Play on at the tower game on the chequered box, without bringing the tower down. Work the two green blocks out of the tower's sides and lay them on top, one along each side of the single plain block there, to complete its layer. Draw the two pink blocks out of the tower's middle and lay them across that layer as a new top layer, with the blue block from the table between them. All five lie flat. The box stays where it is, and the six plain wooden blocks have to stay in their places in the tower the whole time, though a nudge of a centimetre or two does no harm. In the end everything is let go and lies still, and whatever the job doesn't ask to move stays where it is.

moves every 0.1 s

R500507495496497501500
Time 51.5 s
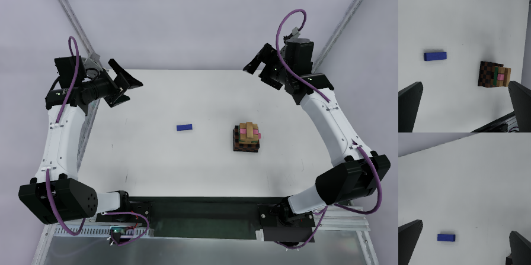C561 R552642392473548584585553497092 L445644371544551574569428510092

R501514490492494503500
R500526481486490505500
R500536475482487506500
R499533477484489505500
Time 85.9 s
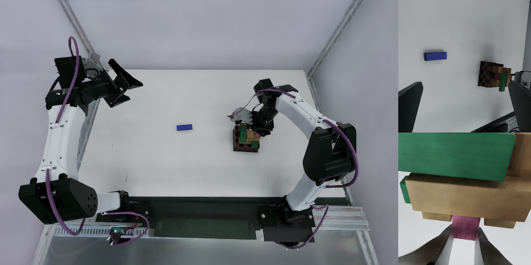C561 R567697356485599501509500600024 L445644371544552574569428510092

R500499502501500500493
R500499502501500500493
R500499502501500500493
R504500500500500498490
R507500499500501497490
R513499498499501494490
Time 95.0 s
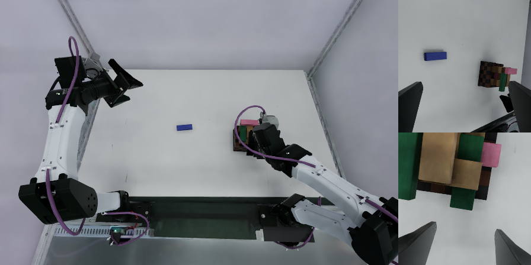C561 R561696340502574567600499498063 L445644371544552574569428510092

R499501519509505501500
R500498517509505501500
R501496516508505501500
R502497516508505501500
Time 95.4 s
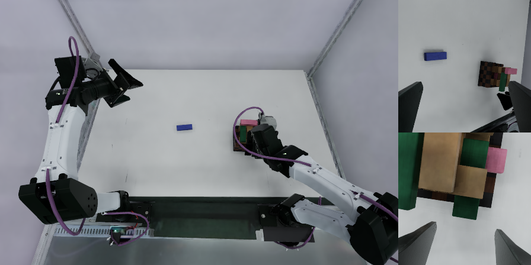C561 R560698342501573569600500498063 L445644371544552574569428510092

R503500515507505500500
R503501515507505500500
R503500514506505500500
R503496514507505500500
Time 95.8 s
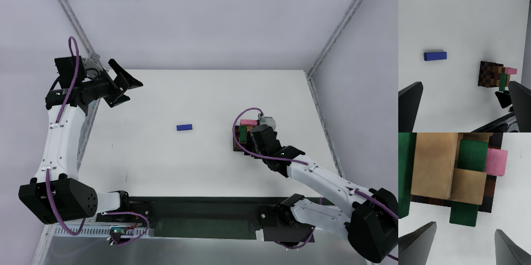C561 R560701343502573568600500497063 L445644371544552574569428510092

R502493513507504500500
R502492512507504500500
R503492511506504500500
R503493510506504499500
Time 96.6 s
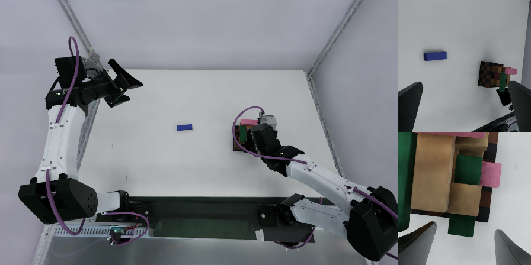C561 R561700346504569572600500494063 L445644371544552574569428510092

R501498502
hold
hold
hold
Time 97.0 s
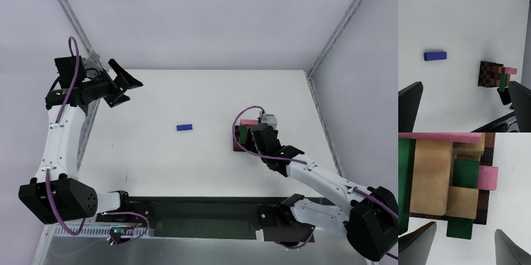C561 R561699346505568573600500493063 L445644371544552574569428510092

hold
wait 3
R499500499499500501460
R499500499499499501460
R499500499499499501465
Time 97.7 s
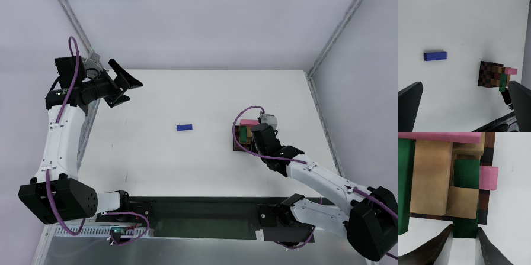C561 R561699346505568573600500493025 L445644371544552574569428510092

R499500499499499500491
R499500499499499500492
R499500499499499500492
hold
R503500500499501500490
R506500501499502500490
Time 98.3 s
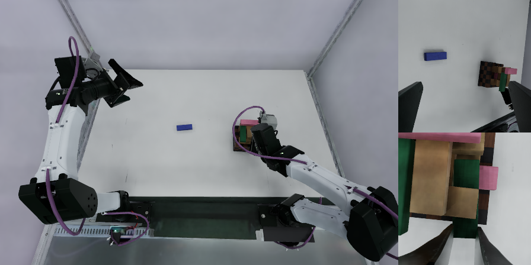C561 R561699347505568573600501492024 L445644371544552574569428510092

R512500502499504500490
R517501504499507500490
R521501504500508500490
R522500504500509499490
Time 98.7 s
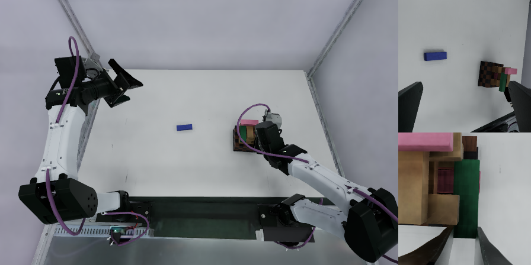C561 R566699348509569572599501486024 L445644371544552574569428510092

R523501503500509499490
R523500503500509499490
R520494501500506499490
R516487498500504499490
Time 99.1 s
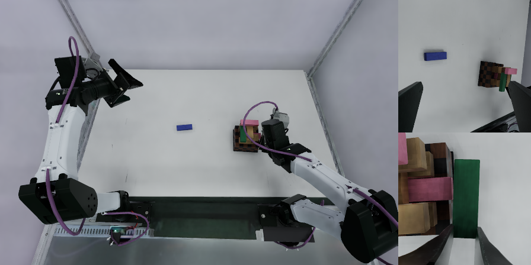C561 R572700349516569570597501477024 L445644371544552574569428510092

R506475493501499499490
R499464491502496499490
R493459491503494499490
R489462490502493499490
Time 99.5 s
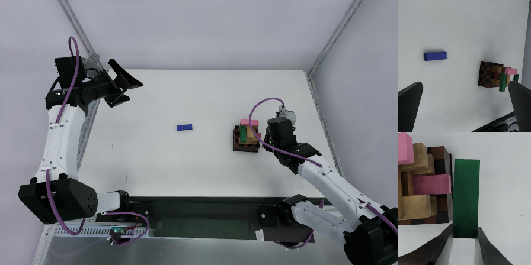C561 R573690347514568572598502478024 L445644371544552574569428510092

R481476491499492499490
R477487494498493498490
R481493497499495498490
R483496500500497499490
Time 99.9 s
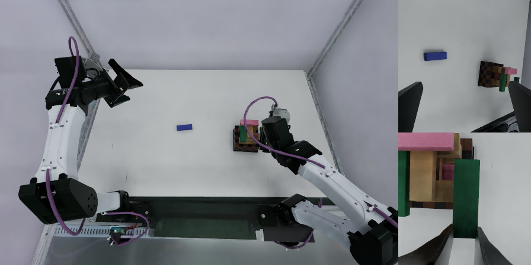C561 R566687344508570571599502488024 L445644371544552574569428510092

R487495503
R486493506503500499490
R490492506503500499490
R495494507504501499490
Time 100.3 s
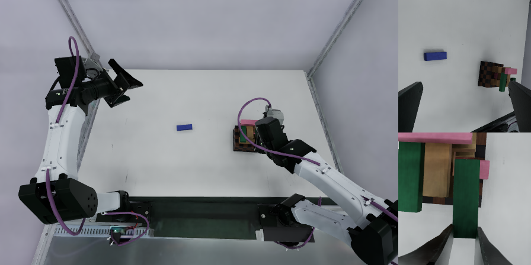C561 R562689343506571570600501490024 L445644371544552574569428510092

R498496508504502499490
R498497509505502499490
R498499509505502500490
R499501510505503500490
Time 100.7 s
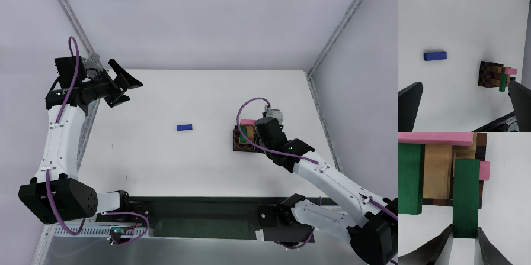C561 R562689344506571570600501490024 L445644371544552574569428510092

R500503509505503500490
R501504507504503499490
R502504505503502499490
R502501505503502499490
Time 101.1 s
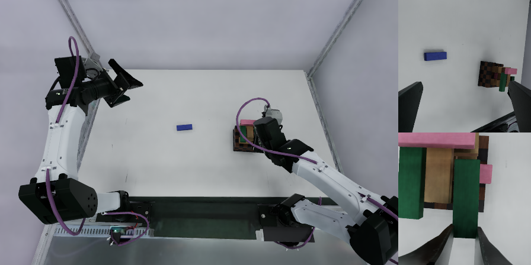C561 R561690345506570571599502490024 L445644371544552574569428510092

R502500505503502499490
R501501504503502499490
R501501504503502499490
R501501504503502499490
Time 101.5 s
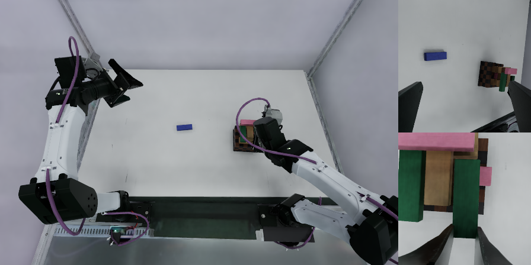C561 R562690345507570572599502489024 L445644371544552574569428510092

R502500503
R501499502
hold
hold
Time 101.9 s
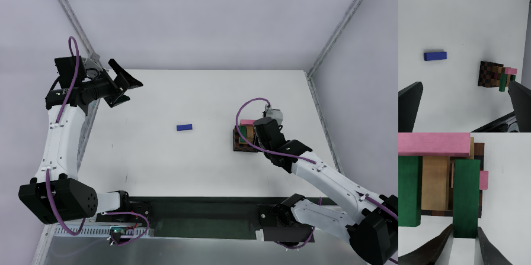C561 R562690346508568573599501487024 L445644371544552574569428510092

hold
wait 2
R495503498498499501490
R492505497498500502490
R491507496497499501490
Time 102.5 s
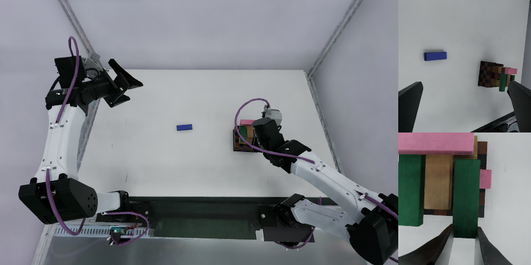C561 R561691346508569572599502488024 L445644371544552574569428510092

R493507497497499500490
R497505498
R500503499
R500502499499500500515
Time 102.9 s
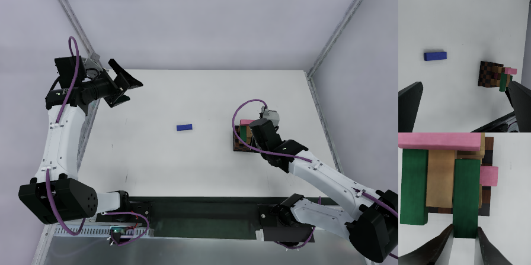C561 R560692346507569572599502488025 L445644371544552574569428510092

R500502499499500500515
R500502499499500500513
R500502499
R500502499
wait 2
R499500491499500500505
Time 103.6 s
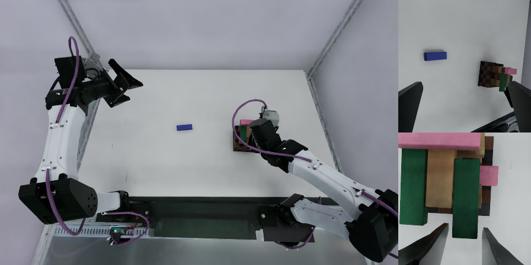C561 R560692345507570571599502488038 L445644371544552574569428510092

R499499484499500500505
R498498476500499500500
R499496473501499499500
R493498480502498498514
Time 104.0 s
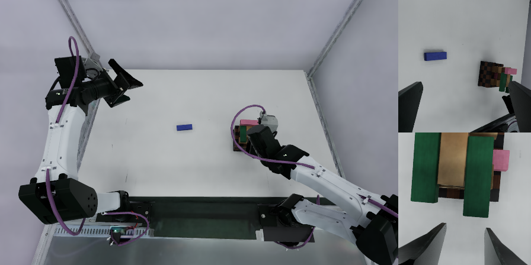C561 R557691340503569572600504492044 L445644371544552574569428510092

R487501489501498497514
R489505503501499497509
R492505513501501497500
R497500520502502499500
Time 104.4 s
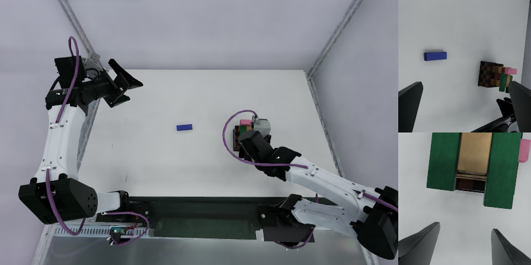C561 R552695338503571571600500495056 L445644371544552574569428510092

R499494523504502501500
R501489525504502501500
R500487524504500502500
R497487519504499502500
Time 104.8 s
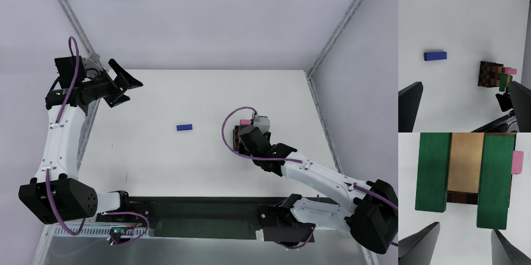C561 R554696342507570571600498492056 L445644371544552574569428510092

R496486517504498503500
R495486517503498503500
R496487517503498503500
R496487518503498502500
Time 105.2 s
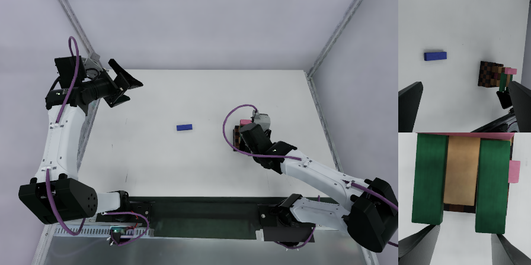C561 R555696345507570571600499491056 L445644371544552574569428510092

R496486518503498503500
R496486518503498503500
R495486516503498503500
R494486513503498503500
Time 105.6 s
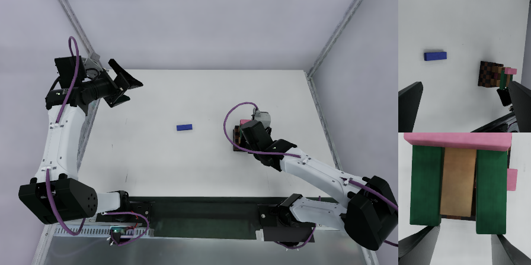C561 R555697347507570571600499491056 L445644371544552574569428510092

R494486510503497503500
R494486510503498503500
R494486510503498503500
R495486510503498503500
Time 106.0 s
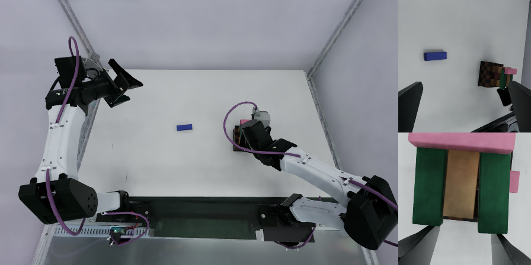C561 R555696348506570571600499492056 L445644371544552574569428510092

R495487509503499502500
R497492505
R498496502
hold
